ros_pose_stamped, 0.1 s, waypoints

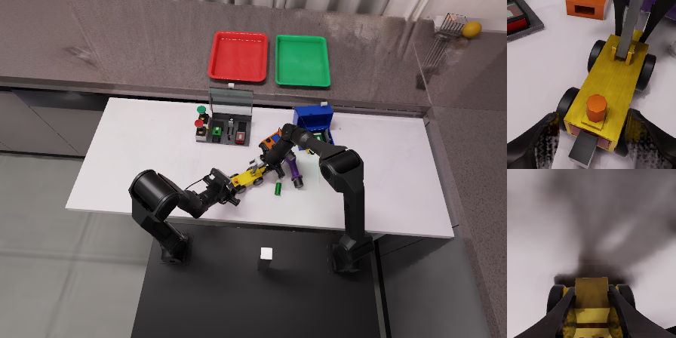R 309 2 32, -24 41 -88, -86 -52 0, 22. L 234 117 59, 67 -47 -58, -58 -82 -1, 51. Camera -179 37 995, 46 0 -89, 5 -100 2
right_pose: {position: {x: 0.3086, y: 0.0016, z: 0.0323}, orientation: {x: -0.845, y: 0.477, z: 0.211, w: 0.121}}
right_gripper: {position: 0.0220}
left_pose: {position: {x: 0.2344, y: 0.1171, z: 0.0588}, orientation: {x: 0.846, y: -0.271, z: 0.438, w: 0.136}}
left_gripper: {position: 0.0507}

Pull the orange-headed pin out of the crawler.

right_pose: {position: {x: 0.3087, y: 0.0016, z: 0.0323}, orientation: {x: -0.844, y: 0.479, z: 0.207, w: 0.126}}
right_gripper: {position: 0.0000}
left_pose: {position: {x: 0.2432, y: 0.1083, z: 0.0592}, orientation: {x: 0.837, y: -0.276, z: 0.450, w: 0.143}}
left_gripper: {position: 0.0518}
